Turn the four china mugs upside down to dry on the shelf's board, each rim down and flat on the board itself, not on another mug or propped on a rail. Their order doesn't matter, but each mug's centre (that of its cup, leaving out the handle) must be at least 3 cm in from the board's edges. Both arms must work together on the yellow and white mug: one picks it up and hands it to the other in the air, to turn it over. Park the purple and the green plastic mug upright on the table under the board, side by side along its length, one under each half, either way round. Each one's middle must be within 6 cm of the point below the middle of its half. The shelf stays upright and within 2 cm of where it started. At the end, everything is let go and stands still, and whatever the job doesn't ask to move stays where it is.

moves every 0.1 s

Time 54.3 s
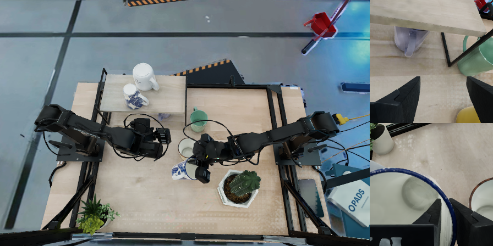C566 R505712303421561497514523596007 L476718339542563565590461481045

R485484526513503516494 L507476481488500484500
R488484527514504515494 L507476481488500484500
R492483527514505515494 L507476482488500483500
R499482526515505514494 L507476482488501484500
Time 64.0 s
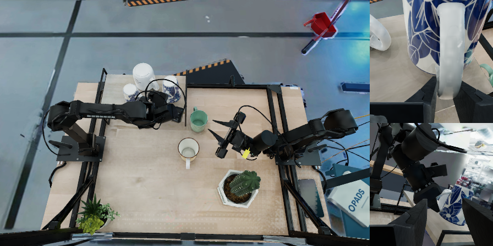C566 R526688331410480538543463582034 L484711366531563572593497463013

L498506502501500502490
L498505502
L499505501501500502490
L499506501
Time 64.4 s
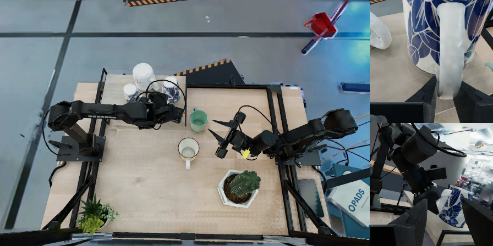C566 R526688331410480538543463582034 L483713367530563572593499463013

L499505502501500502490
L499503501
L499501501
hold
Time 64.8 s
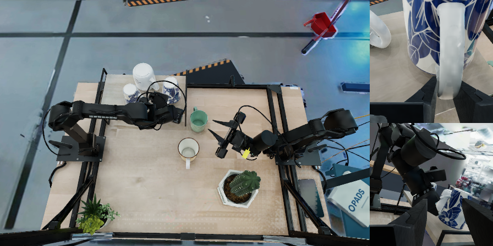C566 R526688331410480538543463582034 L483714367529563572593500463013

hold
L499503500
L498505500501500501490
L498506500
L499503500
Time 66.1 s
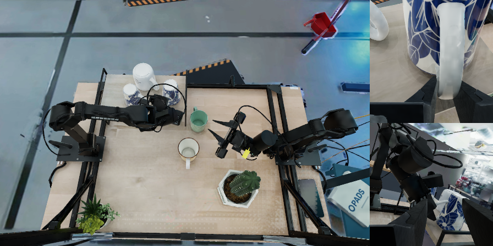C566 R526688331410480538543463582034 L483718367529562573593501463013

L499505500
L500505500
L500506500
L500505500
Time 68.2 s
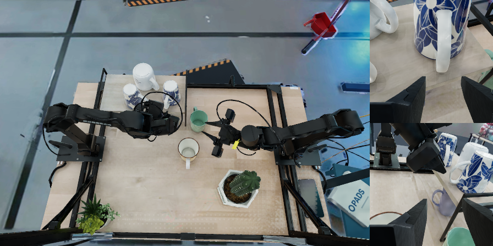C566 R521698332410525537531475592034 L479711357530561574593500463034

R495509500491500489500 L484476488498501495500
R496509500491500489500 L480475503497502489500
R496508499492500490500 L479476510497503488500
R497509499491500489500 L478478511498503488500
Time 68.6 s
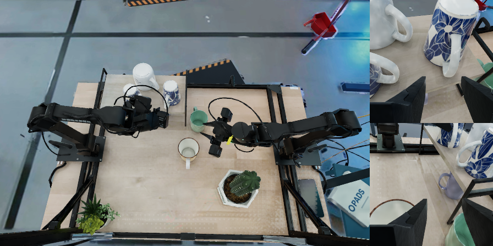C566 R519702332416542534528482594034 L472701357540558571591485461034

R497509500490500489500 L477478514498503486500
R497508500491500490500 L479482514499503487500
R497508499491500489500 L478482513500503487500
R498509499490500487500 L476481513500503485500
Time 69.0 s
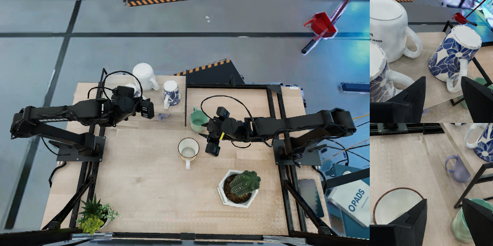C566 R518705332424559527527490596034 L463692363553549569584467458034

R499507499492500490500 L480485511500502488500
R498509498491500489500 L479487509501502487500
R497511498489500487500 L475485509502502484500
R499508499492500490500 L482489507502502488500
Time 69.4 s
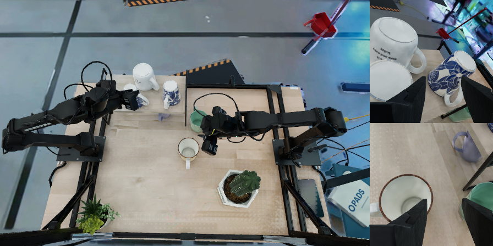C566 R518709331435574519526499596034 L454686367564535568575452455034

R499509498492501489500 L481491504503502488500
R498510497490501487500 L476490504503502484500
R499506498492500491500 L482492503502501488500
R499506499493500492500 L485496500503501490500
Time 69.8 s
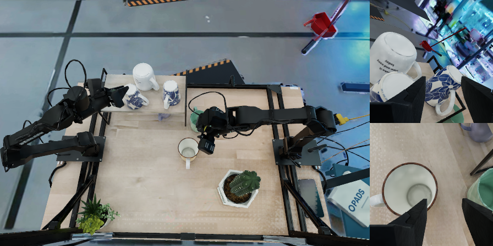C566 R517712331446584511528505596034 L447681368570520569564440452034

R499508498492500490500 L482497500504500489500
R499508497492501489500 L482498500503500488500
R498510498494501493500 L487497498502501491500
R497510499496500496500 L491500498502501494500
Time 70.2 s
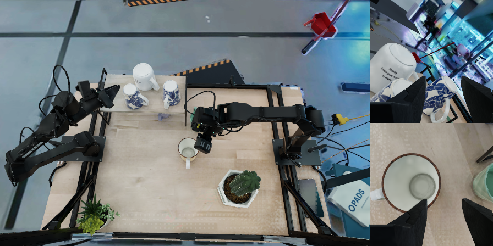C566 R517715330457590504530510595034 L441679368572506569555434449034

R497510500497500497500 L494500498502501495500
R497507499498500498500 L496501499501500497500
R498506499498500498500 L496500499501500497500
R498505499 L497501499
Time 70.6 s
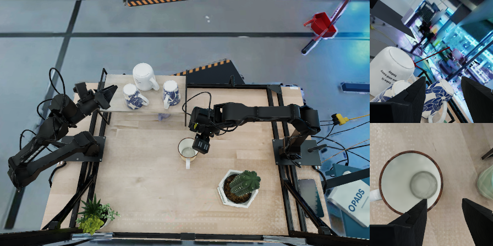C566 R516718330460592501530512595034 L439678367572500570552433447034

R498505500499500499500 L497502500500500498500
R498505500499501498500 L497501499500501498500
R498505500 L497502499500501498500
R499503500
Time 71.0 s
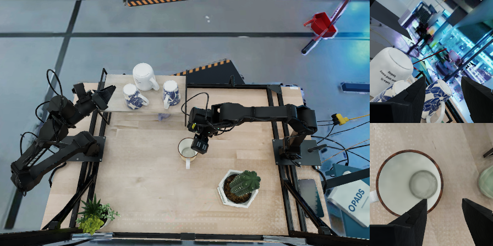C566 R515720330461592500531513594034 L437678367572498569549432446034

hold
hold
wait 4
R495509500499498499500
R489518499499497499500
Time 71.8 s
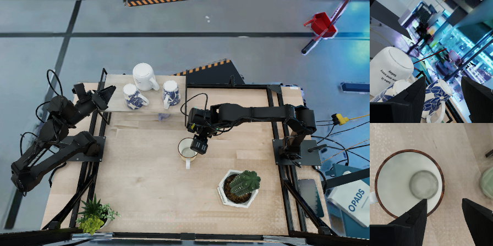C566 R514723330462593499530513594034 L437679367572498569549432446034

R487527499
R486529500
R488526500
R490523501
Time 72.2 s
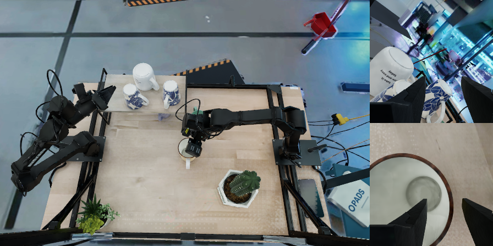C566 R510733330463593498529514595034 L437679367572498569549432446034

R493517501
R495513501
R497506500500500500466
R499501500500500500466
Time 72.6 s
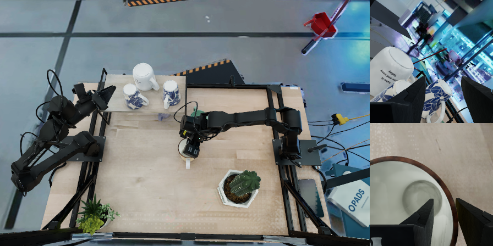C566 R508738330463593498529514595015 L437679367572498569549432446034

R500499500500500500480
R500499500500500500492
R499499500500500501492
R499499500500500501492
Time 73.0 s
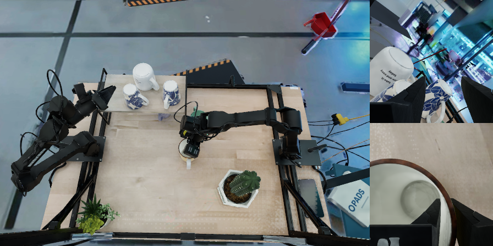C566 R508738330463593498529514595009 L437679367572498569549432446034

R500490500
R500480500
R494471502502499504492
R489467504503499508492
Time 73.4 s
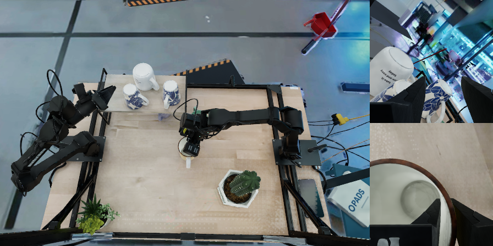C566 R507731330461592499528513595009 L437679367572498569549432446034

R484474507504499512492
R480479509505499515492
R477482509507498518492
R477481509507498520492
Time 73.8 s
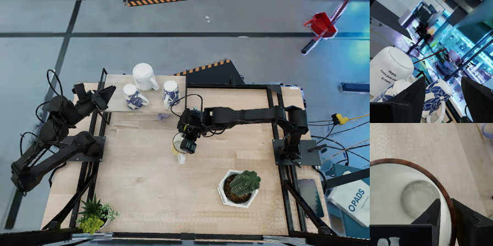C566 R499724333443582504523511597009 L437679367572498569549432446034

R478478509507498520492
R479477509508498520492
R481474508508499520492
R484474507508499520492
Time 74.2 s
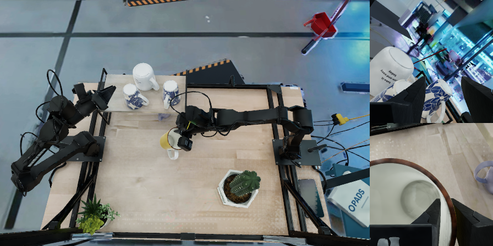C566 R491717337423563510518507598009 L437679367572498569549432446034

R489473508508499521492 L508501493499504498500
R491473507508499521492 L515503487497508496500
R497473505508499520492 L522506480495512494500
R501471505507499519492 L525507476495514493500
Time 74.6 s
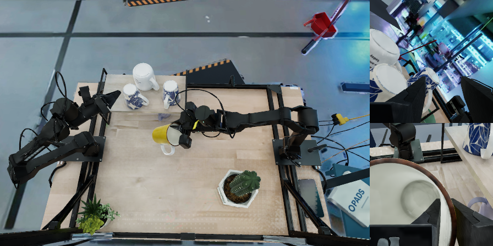C566 R488708339409539513515501599009 L444680361581496559538426444034

R502479503505499513492 L518506482497510496500
R505479502504500512492 L517505482496509496505
R509477501505499514492 L521505477495512495505
R509476501505499514492 L521506478495512495500
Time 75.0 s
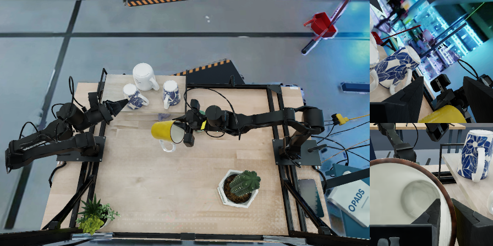C566 R490701340404522514514496599009 L452682352588493546524421444038

R510475502505500514492 L520506477496511495507
R513475501506500514492 L521506473495512495507
R513476501506500513492 L520506474495512496500
R512475500505499514492 L519505473495512496500
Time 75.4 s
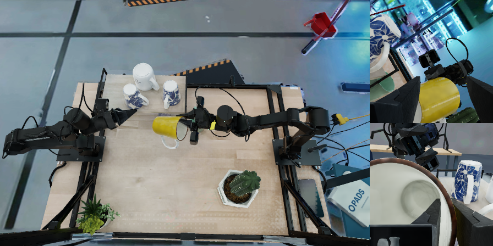C566 R494692340401504515514491599009 L461684342594490532509416446045

R513475500505499514492 L520505470495512496500
R513476500505499514492 L519505470494512495500
R513477500505500513492 L518505471494511495500
R511480500505500512492 L516505470495511496500
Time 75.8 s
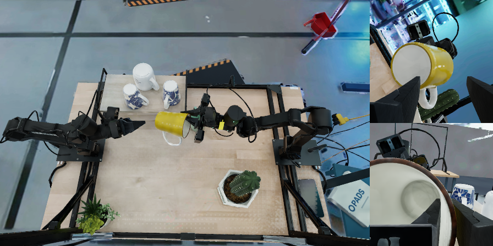C566 R499685340402486513515487598009 L468686330598486517495412452045

R510481500504500511492 L514504473496510497500
R508483500503500509492 L511504480497507498500
R507488500502500507492 L512502486498505498500
R506489500502500506492 L512501491498503499500
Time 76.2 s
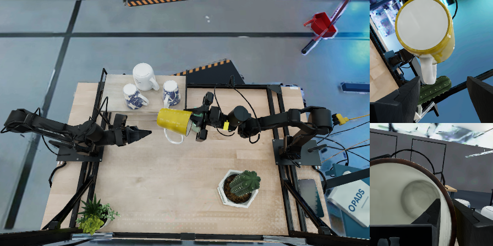C566 R502680340404475512516485598009 L474688322598484508490411456045

R505491501502500505492 L511500494
R505491501502500504492 L509500495499502499500
R504492500502500504492 L507500496
R503493499501500503492 L506500497
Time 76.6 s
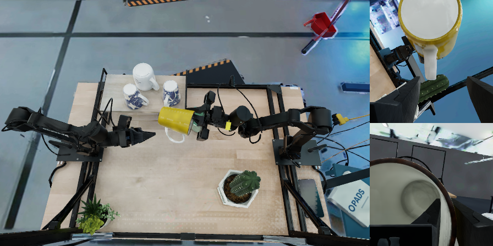C566 R503678340405471511517484597009 L477688320598483506488411457045

R503493500501500503492 L506500497500501500500
R503494500 L505499498
R503494500501500503492 L505500498499501500500
R503494500501500503492 L505500497
